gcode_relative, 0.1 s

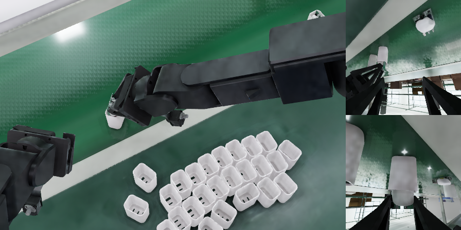R 581 98 69, 49 49 -72, -71 71 -1, 33. L 536 236 129, 50 -41 -77, 64 77 1, 57. Camera 121 226 915, 40 -23 -89, -49 -87 0

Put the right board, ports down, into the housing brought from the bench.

T1 G91 G1 X0.0 Y0.0 Z0.0 A0.0 B0.0 C0.0 S22.1
T2 G91 G1 X0.0 Y0.0 Z0.0 A0.0 B0.0 C0.0 S57.9
